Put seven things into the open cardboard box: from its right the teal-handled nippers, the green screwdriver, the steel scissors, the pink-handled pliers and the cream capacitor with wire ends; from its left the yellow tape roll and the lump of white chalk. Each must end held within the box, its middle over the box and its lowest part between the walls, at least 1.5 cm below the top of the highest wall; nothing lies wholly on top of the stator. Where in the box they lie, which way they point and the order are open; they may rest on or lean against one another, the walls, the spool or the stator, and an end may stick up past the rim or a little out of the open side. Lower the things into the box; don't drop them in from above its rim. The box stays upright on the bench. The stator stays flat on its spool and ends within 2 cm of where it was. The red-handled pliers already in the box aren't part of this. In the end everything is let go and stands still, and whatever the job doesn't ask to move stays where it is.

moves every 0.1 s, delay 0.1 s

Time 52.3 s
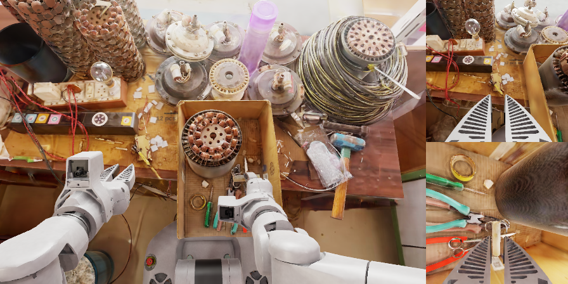C572 R529689280499588548498452588025e588563213 L450658283499585553600500501026e404530191

R517437506
R521429507501500499500e524464474
R537436511e534472466
R549447511
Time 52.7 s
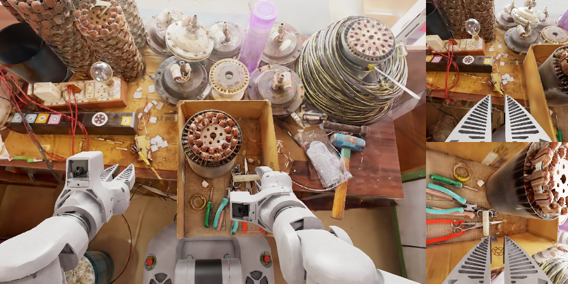C572 R537668281500588547496453588025e595551206 L450658283499585553600500501026e404530191

R558470509
R557483511503501502500
R549493508
R538494507e526511472
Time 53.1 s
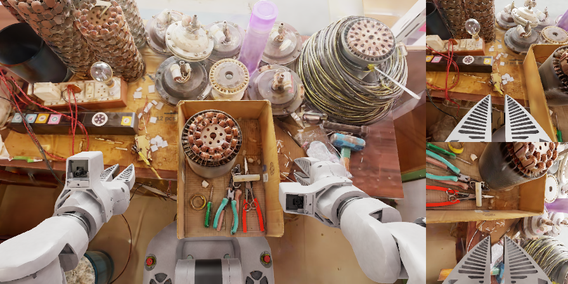C572 R560660283501588547497453588025e609547191 L450658283499585553600500501026e404530191

R525494507e517511481
R517497503
R507496503
R502495503
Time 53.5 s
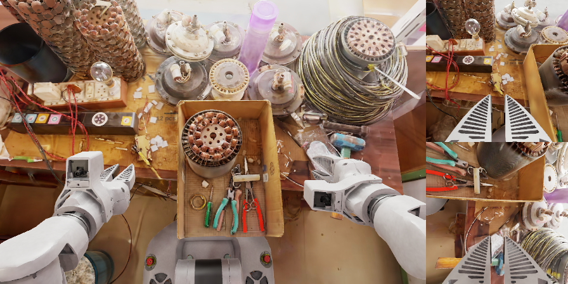C572 R570660284500588548498452588025e616550184 L450658283499585553600500501026e404530191

R500495503
R500496503
R500496502
R500496502
R500497502
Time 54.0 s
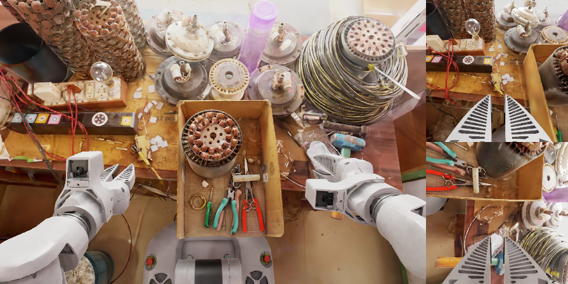C572 R570659285500588548498452588025e616550184 L450658283499585553600500501026e404530191

hold
hold
hold
hold
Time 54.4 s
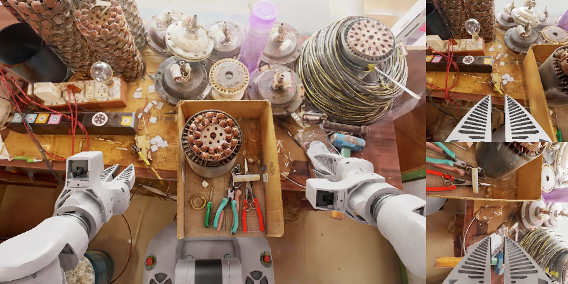C572 R570659285500587549498451587025e616550184 L450658283499585553600500501026e404530191

hold
hold
hold
hold
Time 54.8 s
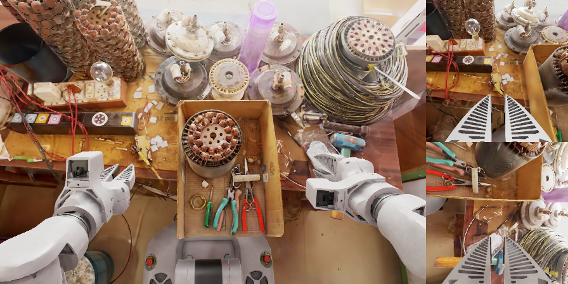C572 R570659285500587549498451587025e616550184 L450658283499585553600500501026e404530191

hold
hold
hold
hold
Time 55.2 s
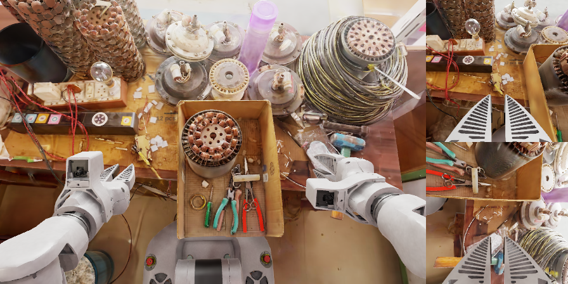C572 R570659285500587549498451587025e616550184 L450658283499585553600500501026e404530191

done
